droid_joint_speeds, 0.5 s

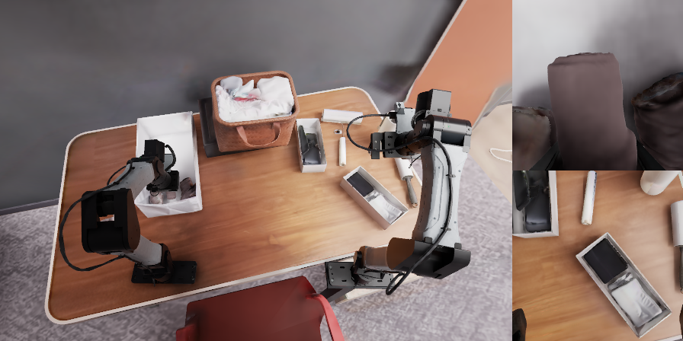R joints -12 77 98 -84 -7 -10, 275 -347 306, 46 3 -89, 1 -100 -2, 98. L joints 4 86 47 -37 -1 2, 292 334 48, 26 3 -96, 5 -100 -2, 40. Camera -183 7 956, 51 2 -86, 1 -100 -1

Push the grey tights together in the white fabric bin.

[0.00, 0.00, 0.00, 0.00, 0.00, 0.00, 0.00, -0.03, -0.08, 0.16, -0.25, -0.01, -0.04, 1.00]
